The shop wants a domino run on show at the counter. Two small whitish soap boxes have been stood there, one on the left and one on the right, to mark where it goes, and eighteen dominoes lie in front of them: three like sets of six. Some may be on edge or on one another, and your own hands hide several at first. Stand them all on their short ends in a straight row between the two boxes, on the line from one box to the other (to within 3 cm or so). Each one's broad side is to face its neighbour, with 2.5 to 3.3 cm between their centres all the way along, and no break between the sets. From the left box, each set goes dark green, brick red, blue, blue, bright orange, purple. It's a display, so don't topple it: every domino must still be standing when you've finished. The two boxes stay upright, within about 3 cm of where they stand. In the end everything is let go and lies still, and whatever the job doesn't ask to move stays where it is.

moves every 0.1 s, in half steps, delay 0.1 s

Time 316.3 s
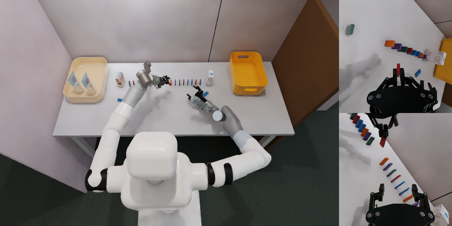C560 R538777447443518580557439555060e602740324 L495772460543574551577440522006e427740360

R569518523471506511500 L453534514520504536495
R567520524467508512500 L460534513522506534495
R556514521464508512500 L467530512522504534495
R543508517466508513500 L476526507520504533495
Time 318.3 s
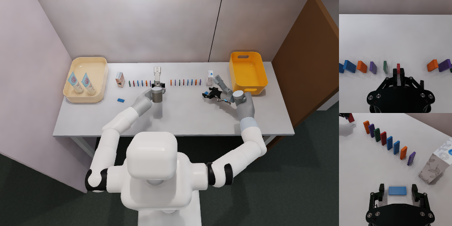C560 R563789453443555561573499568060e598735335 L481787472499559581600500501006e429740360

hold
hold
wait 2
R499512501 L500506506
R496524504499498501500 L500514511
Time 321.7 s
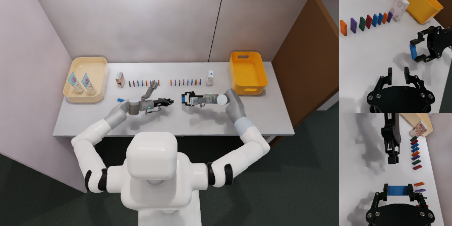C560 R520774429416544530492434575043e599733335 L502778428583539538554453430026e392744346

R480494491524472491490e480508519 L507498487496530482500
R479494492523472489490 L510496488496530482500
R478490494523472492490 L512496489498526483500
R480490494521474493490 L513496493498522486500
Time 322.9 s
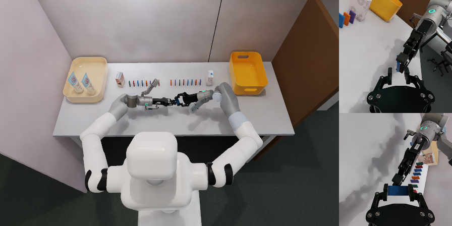C560 R511773424414548514463420548043e594734341 L509774424597522508520444420026e402742353

R496502496 L506496503
hold
hold
hold
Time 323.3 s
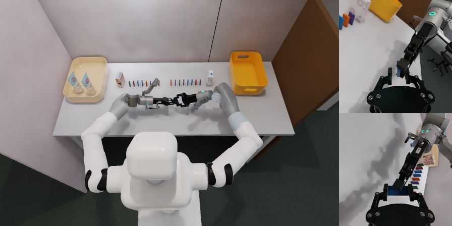C560 R510773424414548514463420548043e594734341 L510774425597522508519444420026e403742353

hold
L501498501500500500474
L500498503500500500474
L500498503500500500486
L500500503500500500495
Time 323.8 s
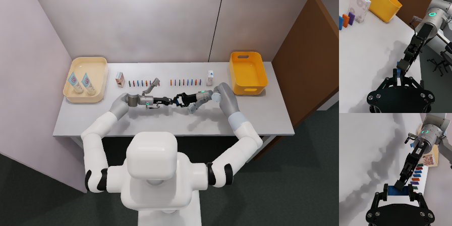C560 R510773424414548514463420548043e594734341 L510774425597522508519443420006e404742354

R500500500500500500517 L500500503500500500495
R500500500500500500517 L499500501500500500495
R506492492500500500514 L493508510
R513484482 L488516517
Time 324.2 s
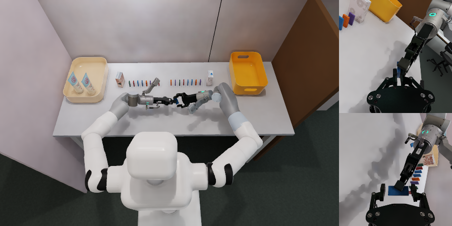C560 R511772422414549513463420547058e596733339 L509775426597521508519443420006e406742354

R520476475506500503500 L480524525496500501495
R525470471510500504500 L477526528494500500495
R528470468515496507500 L467522523489500497495
R528468468521494510500 L461516515482502495495
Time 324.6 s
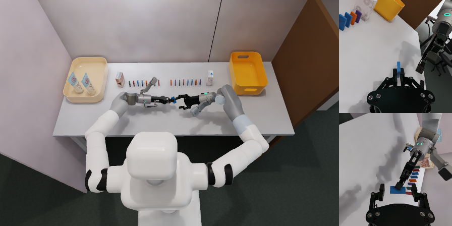C560 R515766416411543515465415539058e601733333 L503779430598520505516437424006e409741356

R525476468524494513468 L462502498476502495495
R521480469529492516468 L468488481473502492495
R499498484531490518479 L475478468468504489495
R480510500531490518495 L481476466464504488495
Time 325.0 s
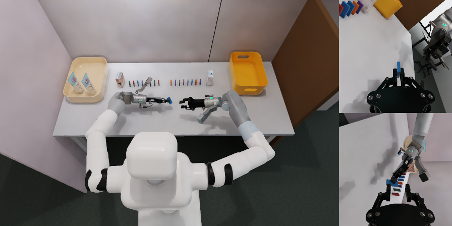C560 R517763412407531517472406518027e602736327 L498776427599515500511423437006e408741356

R470510504531490521500 L490474463464506488495
R472504502529492522500 L491476462464506488495
R473502501529492522500e465544503 L497476462468504489495
R477500499526492519500e477520511 L501480466473504492495
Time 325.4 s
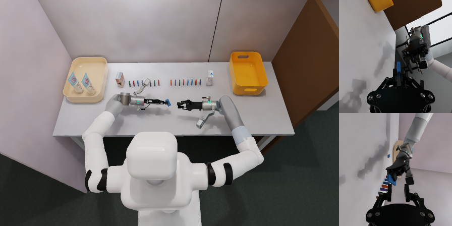C560 R512765412402514515485401494027e596747327 L497771419600505493502409460006e405742354

R487502501517494512500 L501486477485504495495
R484500501514496509500 L502490484487502495495
R480500502518496510500e497490517 L503488483485502495495
R484500501511496506500e504482516 L502494487490502496495
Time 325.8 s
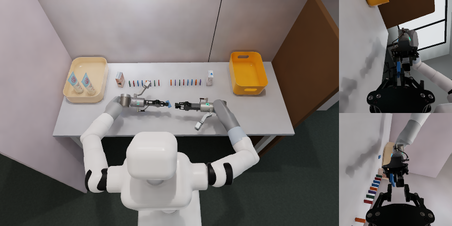C560 R508765411401503512494402480027e593749329 L498768415600501490498404471006e402744352

R492504500506498500500 L504494490494500497495
R491496503507500504500 L506496492
R487502498506498503500 L507492487496500498495
R490502498e504486510 L502496493
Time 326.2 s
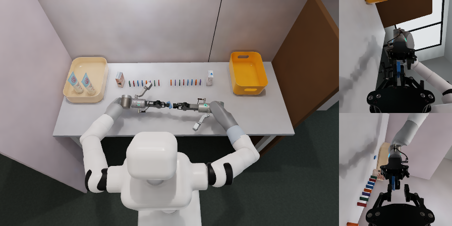C560 R506765411401502510495403475027e593747331 L500766413600499491497403474006e401744351

R490500501e508484509 L503496492e491490503
R492500500 L504494493e490486504
R489498500 L504498490
R494498500 L503498494
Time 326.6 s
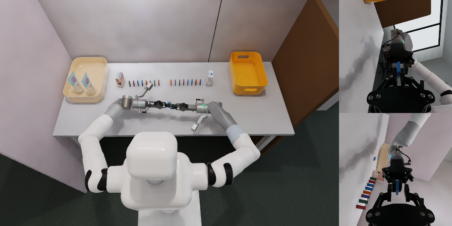C560 R504766410401502510495403475027e593746332 L501765412600499491496403475006e400744351

hold
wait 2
R497498503
R497498506
R497498506501500501474
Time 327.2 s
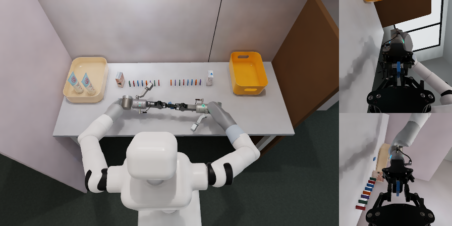C560 R503766411401502510496403475027e593746332 L501765412600499490496403475006e400743351

R498498507501500501474
R498500504501500501486
R500500503500500500495e506488506 Le500490506
R501498501501500499495e508486506 L499500499500502500519e500488506
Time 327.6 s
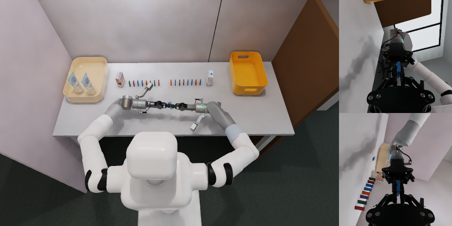C560 R503766411401501510497403475006e593746333 L501765412600498491496403475008e399743351

R503498503501500499495 L499500499501502501519
R514496506 L489500497500500500515
R524496508499502501495 L478502494
R534494515490510507495 L459502486501500501500
